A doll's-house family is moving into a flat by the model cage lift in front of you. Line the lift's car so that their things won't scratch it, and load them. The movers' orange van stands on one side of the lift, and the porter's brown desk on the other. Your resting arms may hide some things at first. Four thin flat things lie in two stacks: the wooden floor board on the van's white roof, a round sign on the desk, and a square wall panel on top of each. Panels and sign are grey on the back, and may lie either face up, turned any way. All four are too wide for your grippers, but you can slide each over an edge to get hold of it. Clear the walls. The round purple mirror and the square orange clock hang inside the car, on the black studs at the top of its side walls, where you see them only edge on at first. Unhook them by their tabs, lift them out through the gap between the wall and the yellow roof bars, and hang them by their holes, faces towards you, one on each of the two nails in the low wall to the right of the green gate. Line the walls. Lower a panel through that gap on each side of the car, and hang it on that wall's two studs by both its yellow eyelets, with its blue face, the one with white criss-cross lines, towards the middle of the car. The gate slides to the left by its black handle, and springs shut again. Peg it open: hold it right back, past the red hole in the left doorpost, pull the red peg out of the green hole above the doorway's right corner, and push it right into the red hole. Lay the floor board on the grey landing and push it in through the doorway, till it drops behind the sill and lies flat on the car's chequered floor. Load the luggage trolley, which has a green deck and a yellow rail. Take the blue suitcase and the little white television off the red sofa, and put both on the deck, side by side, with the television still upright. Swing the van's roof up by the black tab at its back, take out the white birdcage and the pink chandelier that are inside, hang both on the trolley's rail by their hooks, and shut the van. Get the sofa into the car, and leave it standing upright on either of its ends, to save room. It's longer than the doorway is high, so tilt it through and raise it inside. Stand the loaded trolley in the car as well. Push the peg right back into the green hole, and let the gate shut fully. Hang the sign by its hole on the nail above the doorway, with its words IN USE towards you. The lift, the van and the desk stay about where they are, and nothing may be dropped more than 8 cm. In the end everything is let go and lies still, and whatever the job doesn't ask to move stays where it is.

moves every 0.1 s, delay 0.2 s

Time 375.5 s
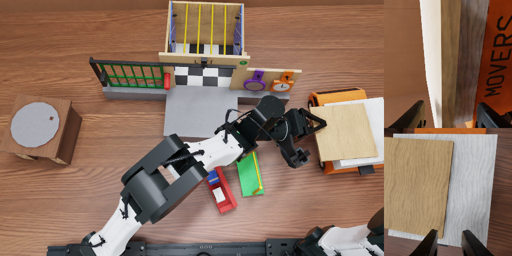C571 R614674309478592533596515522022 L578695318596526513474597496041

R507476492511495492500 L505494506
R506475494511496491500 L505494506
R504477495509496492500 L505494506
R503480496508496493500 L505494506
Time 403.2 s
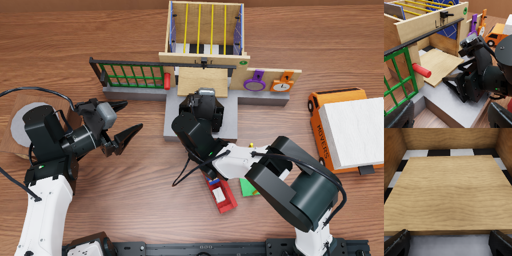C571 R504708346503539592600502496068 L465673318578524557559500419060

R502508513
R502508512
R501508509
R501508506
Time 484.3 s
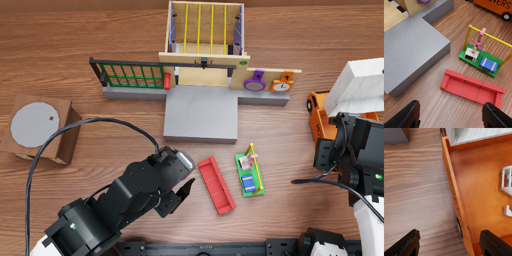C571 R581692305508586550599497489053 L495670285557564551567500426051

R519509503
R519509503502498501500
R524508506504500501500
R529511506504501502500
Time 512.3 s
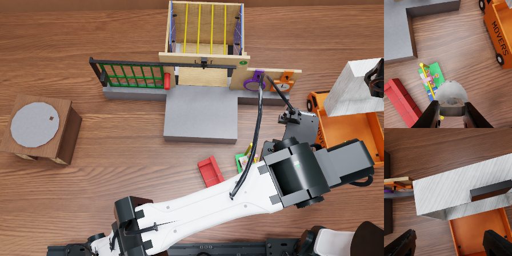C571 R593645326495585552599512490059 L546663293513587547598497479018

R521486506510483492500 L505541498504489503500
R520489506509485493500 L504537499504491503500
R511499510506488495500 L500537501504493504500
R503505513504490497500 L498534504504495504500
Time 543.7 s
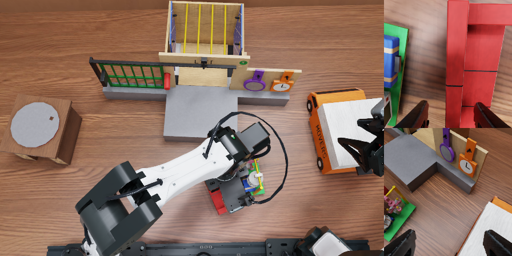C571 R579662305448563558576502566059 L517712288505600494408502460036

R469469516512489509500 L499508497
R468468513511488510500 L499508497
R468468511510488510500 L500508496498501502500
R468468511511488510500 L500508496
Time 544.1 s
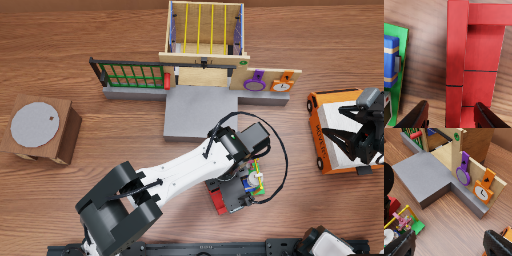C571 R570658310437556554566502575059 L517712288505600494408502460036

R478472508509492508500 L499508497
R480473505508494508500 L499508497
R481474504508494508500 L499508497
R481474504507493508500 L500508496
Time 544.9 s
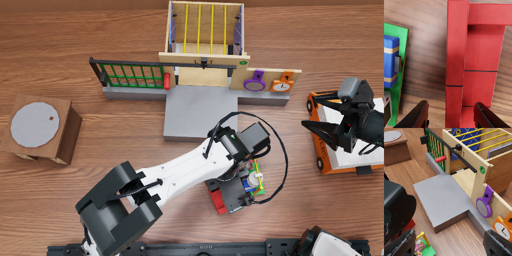C571 R556653313423545545551502586059 L517712288505600494408502460036

R487477502506495506500 L500508496
R488477502506496506500 L500508496498501502500
R491478502506497505500 L499508497
R494479502506498505500 L499508497
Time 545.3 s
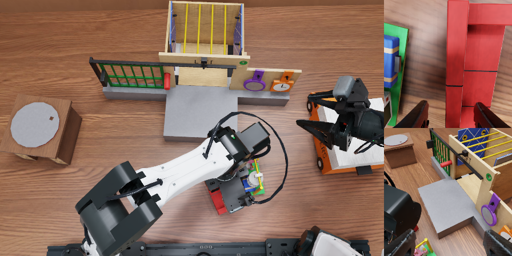C571 R553652313420543542548503588059 L517712288505600494408502460036

R495479502506498504500 L500508497
R495480502506498504500 L500507496
R495480502506498504500 L500508496498501502500
R495480501506498504500 L500508497
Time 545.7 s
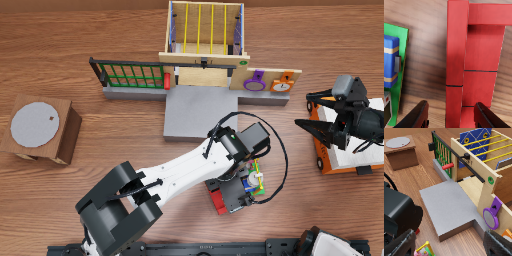C571 R552651313419542541546503588059 L517712288505600494408502460036

R495481501506499504500 L499508497
R496481501506499503500 L499508497
R495481501505499503500 L499508497498501502500
R495481500505498504500 L500508496498501502500
R495481500505498504500 L500508496498501502500
R495481500505498503500 L499508497498501502500
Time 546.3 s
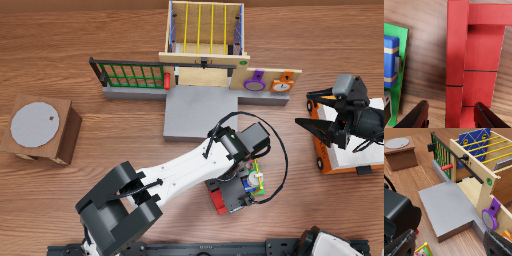C571 R553651314419541542547502588059 L517712288505600494408502460036

R495481500505498503500 L499508497498501502500
R496481500505498503500 L500508497
R496482500506498503500 L500508496498501502500
R496482501506498503500 L500508496
R496482501506498503500 L499508497
R496482500506498503500 L499508497498501502500
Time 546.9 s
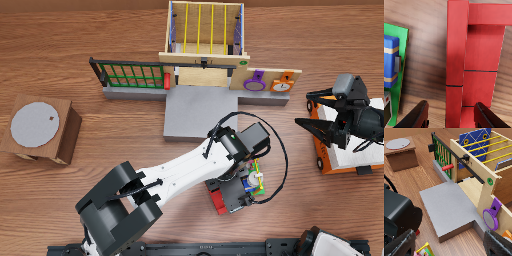C571 R552651314419541541547503588059 L517712288505600494408502460036

R496482500506498503500 L499508497
R496482500506498503500 L500508496
R496482501506498503500 L500508496
R496482501506498503500 L500506497
R496485500505499503500 L500505498
R496487500504499502500 L500505498
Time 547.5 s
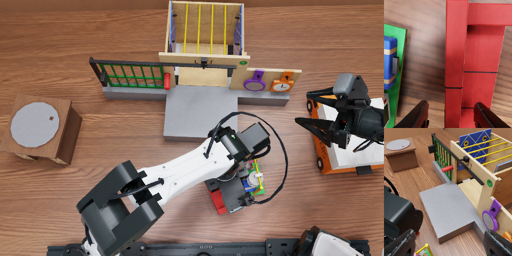C571 R552650314419541541546503589059 L517713288504600493408501460036

R496487500504499502500 L500505498
R497487500504499502500 L500505498
R497487500504499502500 L500504498
R497487500504499502500 L500502498
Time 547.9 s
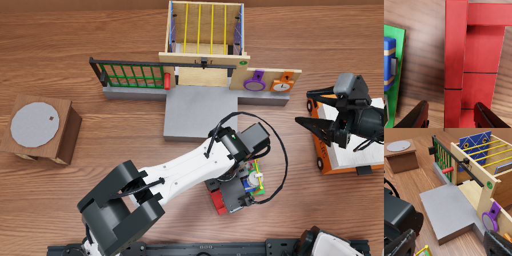C571 R552649314418540541546502589059 L517714287504600493408500460036

R497487500504499502500
R497487500504499502500
R497489499503499502500
R497493499
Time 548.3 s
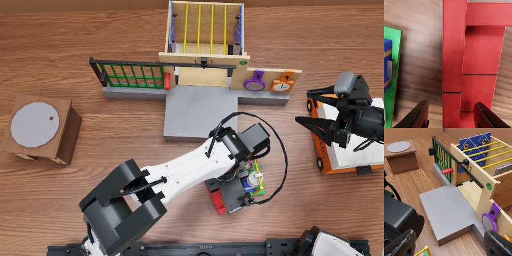C571 R552649314418539542546502589059 L516714287503600493408500460037

R498496499
R498497499
R499497499
R499497499
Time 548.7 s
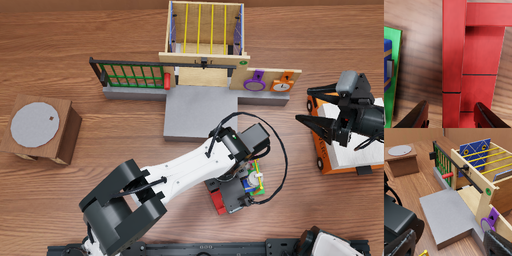C571 R552647314417537542545501589059 L516714287503600492408500460037

R499498499
R499498499
R499498499
R499498499
R499498499
R499498499
R499498499 L500500501500500500464
R499499499 L500500501500500500464
L500500500500500500488
L500500500500500500490
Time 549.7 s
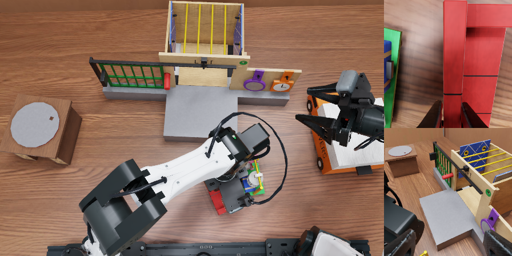C571 R551647314417537542545500589059 L516714287503600492408500460012

L500500500500500500490
L500500500500500500490
L500485500
L500471500
L502456504501496498490
L508444510504493493490
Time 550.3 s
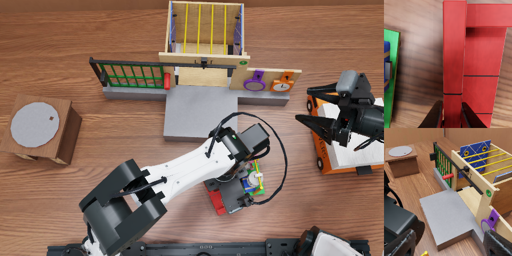C571 R551646314417537542545500589059 L515714286501600491408497460012

L507439514506486490490
L505437517507479488490
L501438519507474488490
L499440518507472488490
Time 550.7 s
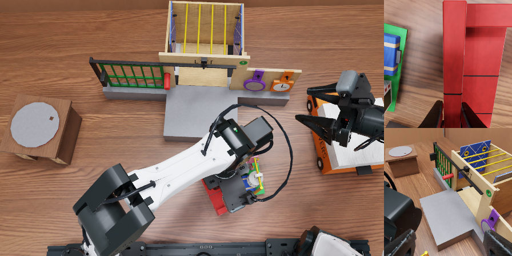C571 R551646314417537542545500589059 L515703287502600490410498456012

L499441517506471488490
L498441517506470488490
L498444517506470488490
L497448516506470489490
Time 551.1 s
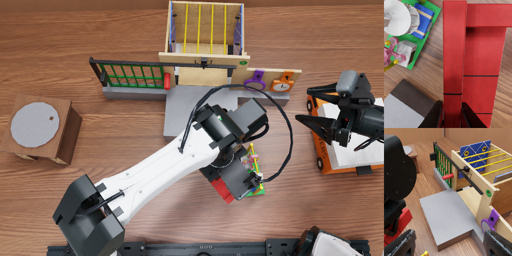C571 R551646314417537542545500589059 L514689292512599497424507435012

L497454515506469489490
L496460515506469490490
L495466516506468490490
L494470517506468491490
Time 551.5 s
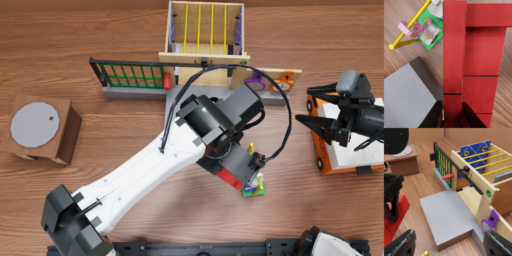C571 R551646314417537542545500589059 L514680295518598503442513420012

L495475518507468491490
L495480517506468491490
L493486515506467492490
L491492513504467493490
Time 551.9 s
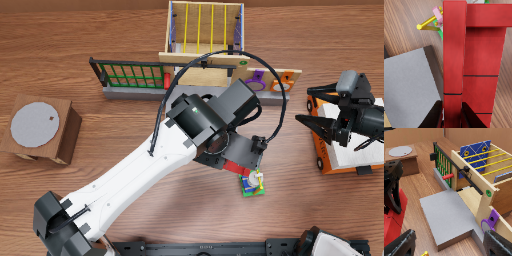C571 R551646314417537542545500589059 L515675299523597513470519407012

L491494513504467493490
L491493513504467493490
L491492513505467493490
L492491513505467493490
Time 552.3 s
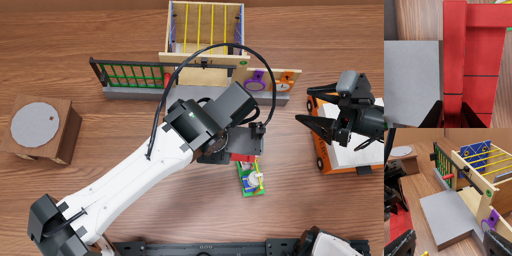C571 R551646314417537542545500589059 L515677303523595521499522402012

L492491514506467493490
L492491514506467493490
L492492513506468493490
L494492513506468493490
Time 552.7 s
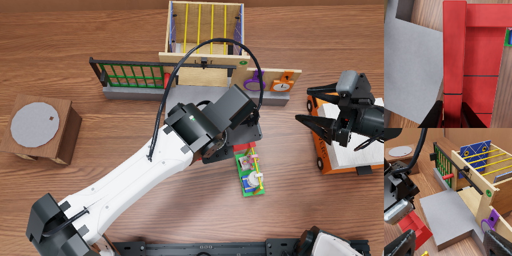C571 R551646314417537542545500589059 L514679306520594529528523407012

L494493513506468493490
L494495513506468493490
L494498513505468493490
L494500514505468494490
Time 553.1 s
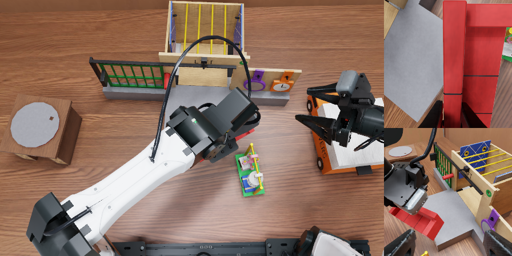C571 R551646314417537542545500589059 L513680310516592536554523419012

L495502514505468494490
L495503515505467495490
L495501515505467494490
L496500516506467494490
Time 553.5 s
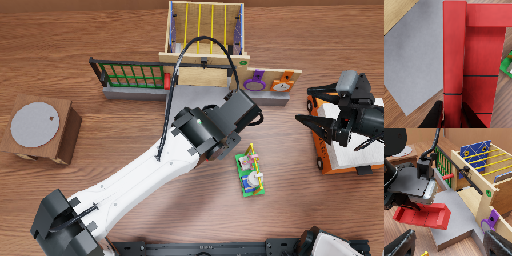C571 R551646314417537542545500589059 L513682313509591541575521437012

L497496516507468494490
L498493517508468493490
L499490518508468493490
L499489518509468493490
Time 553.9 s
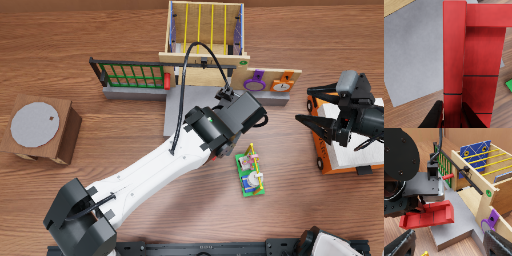C571 R551646314417537542545500589059 L511687316499590543590519461012

L500491520510471493490
L499492521510475494490
L499491520510481495490
L499489519510486497490
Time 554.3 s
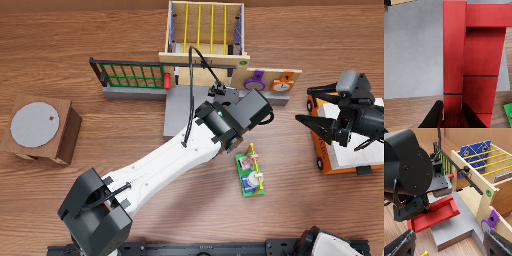C571 R551646314417537542545500589059 L511689319492590543598516485012

L500487519510491498490
L501487520510494498490
L501488520510495498490
L498489520509495499490
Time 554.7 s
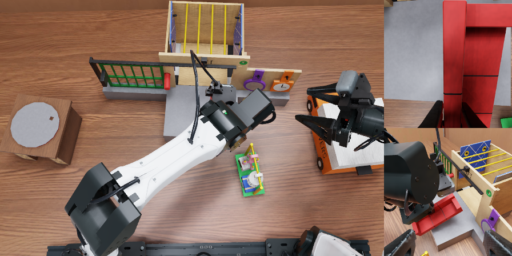C571 R551646314417537542545501589059 L512691321489589545599514497012

L496490517508495501490
L495491514507496501490
L496489512507496501490
L495489511506496501490
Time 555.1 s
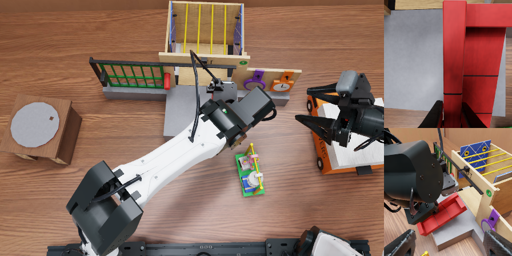C571 R551646314417537542545501589059 L513691324490587548599512499012

L495489510506496501490
L495489510506496501490
L495489510505496501490
L495489510505497501490
L495489510505497501490
L495489510505497501490
L495489510506497501490
L495489509505497501490
L496490508505497501490
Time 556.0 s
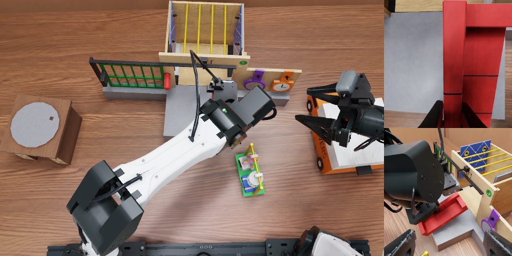C571 R551646314417537542545501589059 L513691324490587549599512499012

L497490508505497501490
L498490508505497500490
L498490507504498500490
L498490507504498500490
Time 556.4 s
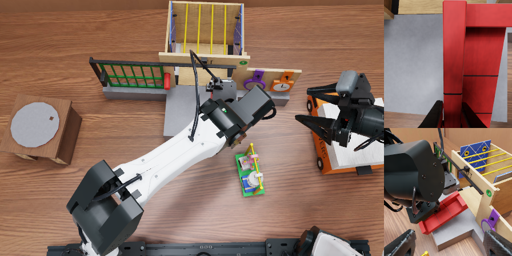C571 R551646314417537542545501589059 L512691325489586549599512500012

L498490507504498500490
L498491507504498500490
L498490507504498500490
L498490507504498500490
L498490507504498500490
L498490507504498500490
L498490507504498500490
L499491506504498500490
L500493505503498500490
L500495503
L500496502
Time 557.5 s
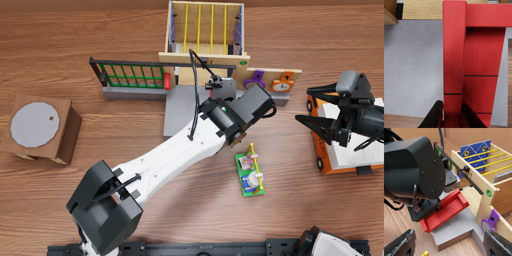C571 R551646314417537542545501589059 L512690326489585551599513501012

hold
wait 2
L500504506502499499490
L500510512503499499490
L499515517503500499490
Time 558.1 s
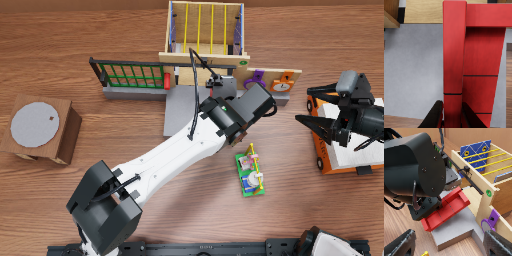C571 R551646314417537542545501589059 L512688327489584553599512502012

L496521516502500502490
L495521515501501504490
L495518516501502505490
L496513518502502504490
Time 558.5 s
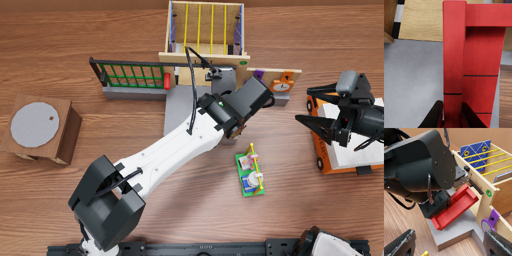C571 R551646314417537542545501589059 L513689333492582557600507505012

L497508520503502503490
L499503521505502503490
L500499522506502502490
L501496522510502502490
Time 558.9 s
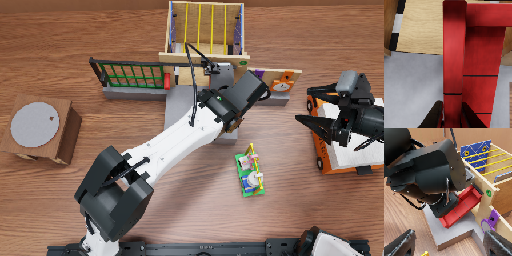C571 R551646314417537542545501589059 L512693340490579560599509506012

L501495522512502502490
L498497517513502504490
L494504512512501506490
L491509507511501507490
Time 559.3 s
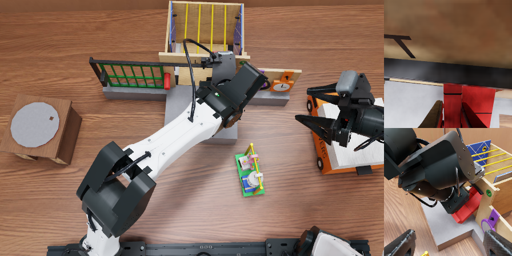C571 R551646314417537542545501589059 L515689349493570571600504506012

L492507506512501506490
L491506504512501506490
L492505503512501506490
L492504502512500506490
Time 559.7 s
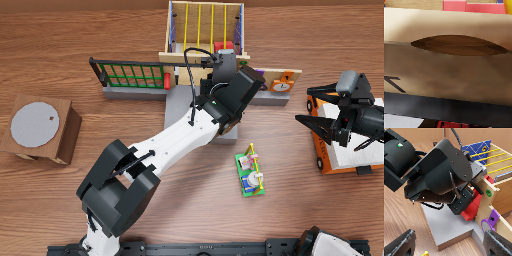C571 R551646314417537542545501589059 L515689354493557582600502507012

L493504500512500506490
L493507499512500507490
L494511497512501507490
L495513498511501508490
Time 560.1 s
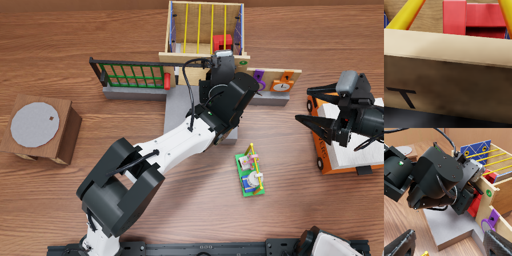C571 R551646314417537542545501589059 L514687358493541591600499509012

L495515497510500509490
L496515498510500509490
L496515498511500508490
L496515498511500508490
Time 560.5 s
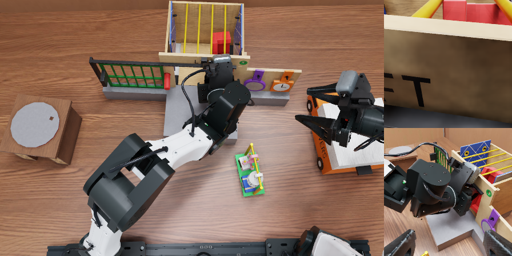C571 R551646314417537542545501589059 L513687360492524597600497509012

L497515497510500508490
L498515498510501508490
L499515498510501508490
L501516499510501509490
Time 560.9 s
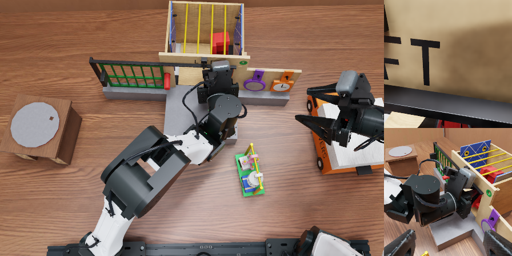C571 R551646314417537542545501589059 L513688361490507599599494510012

L502517500510501509490
L503514500506502509490
L504508501502502508490
L504501501500502506490
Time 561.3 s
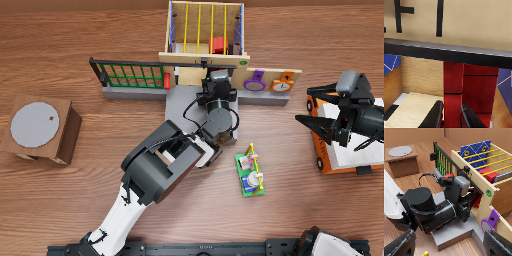C571 R551646314417537542545501589059 L512691361489492599599494511012

L504501500500503504490
L504501500500503503490
L504501500500503503490
L504501500500503503490
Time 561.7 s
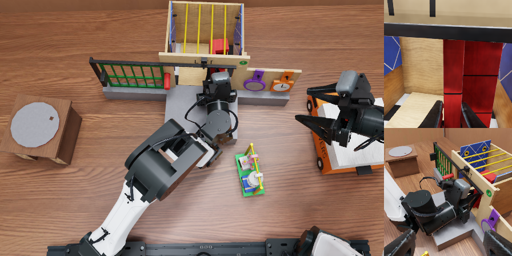C571 R551646314417537542545501589059 L512692361488491599599497512012

L504501500500503503490
L504501500500503503490
L504501500500503503490
L504501499500503502490
L504501499500503502490
L503501499
L502501499
